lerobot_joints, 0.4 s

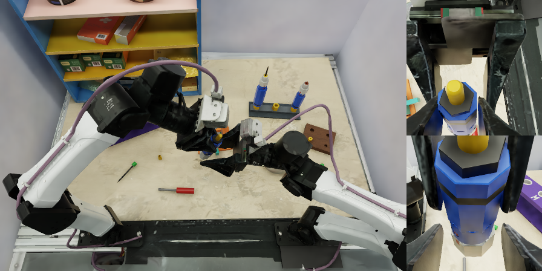R joints 49 54 34 28 -35 1, 141 11 309, 10 99 13, 99 -11 5, 45. L joints -53 82 107 -66 36 29, 137 -6 373, -9 -85 -53, -99 12 -3, 26. Camera -165 22 949, 49 0 -87, -1 -100 0
{"right_j1.pos": 49.3, "right_j2.pos": 53.6, "right_j3.pos": 34.1, "right_j4.pos": 28.3, "right_j5.pos": -34.7, "right_j6.pos": 1.4, "right_grip.pos": 52, "left_j1.pos": -52.8, "left_j2.pos": 81.7, "left_j3.pos": 106.6, "left_j4.pos": -65.7, "left_j5.pos": 35.9, "left_j6.pos": 29.4, "left_grip.pos": 30}

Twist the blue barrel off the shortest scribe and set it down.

{"right_j1.pos": 49.3, "right_j2.pos": 53.6, "right_j3.pos": 34.1, "right_j4.pos": 28.3, "right_j5.pos": -34.6, "right_j6.pos": 1.4, "right_grip.pos": 0, "left_j1.pos": -52.8, "left_j2.pos": 81.7, "left_j3.pos": 106.6, "left_j4.pos": -65.7, "left_j5.pos": 36.0, "left_j6.pos": 29.3, "left_grip.pos": 0}
